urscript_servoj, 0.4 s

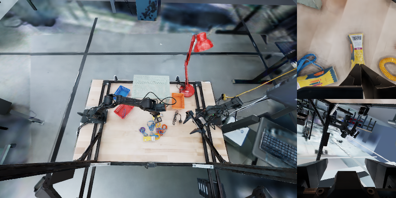R joints 24 5 0 4 -14 -19, -127 -249 198, -59 81 -2, -76 -56 -32, 79. L joints 1 126 103 -49 -7 -18, 10 -43 93, 11 -32 -94, -95 -32 -1, 0. Camera -307 26 1043, 43 0 -90, 1 -100 0
servoj([0.4115, 0.0942, 0.0064, 0.0721, -0.2507, -0.3353]) # right
rq_move(0) # right
servoj([0.0177, 2.1927, 1.8059, -0.8479, -0.1188, -0.3206]) # left
rq_move(255) # left

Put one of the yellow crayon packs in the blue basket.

servoj([0.0315, 2.3458, 2.0436, -1.0811, -0.0687, -0.3329]) # left
rq_move(107) # left
